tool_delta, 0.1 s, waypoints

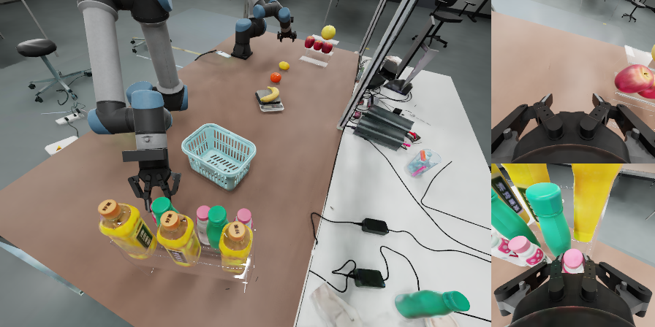R -208 528 268, 10 71 -70, -99 0 -14, 37. L 376 627 1794, 32 76 57, 94 -18 -28, 85. Camera 759, 5 78 63, 100 -7 0

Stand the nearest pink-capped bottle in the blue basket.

R501495477500500501463 L500500500501500500499
